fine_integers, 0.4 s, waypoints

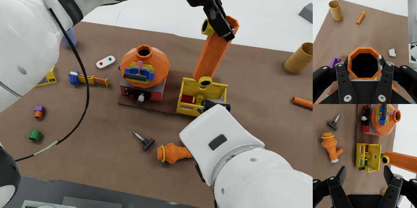R 308 -64 356, 59 17 -79, 80 5 60, 75. L 562 -98 404, 3 -65 -76, -98 -19 12, 59. Camera 140 4 763, 45 8 -89, 19 -98 1
30771,-6420,35552,17953,19979,7772,7493,56210,-9835,40402,19933,-15778,6092,5902

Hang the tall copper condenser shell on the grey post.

32210,-10811,36696,22804,17032,8115,7523,59618,-10741,37161,17419,-17651,7103,1904
